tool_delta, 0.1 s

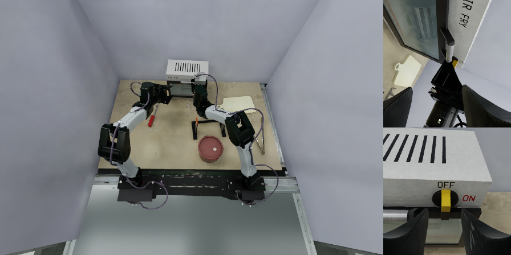R 62 768 723, 5 1 100, 100 -4 -5, 38. L -107 748 636, 39 40 83, 3 -91 42, 60. Camera 979, 2 88 47, 100 -2 0

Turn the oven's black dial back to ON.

R500500500500500500499 L500500500500500500499
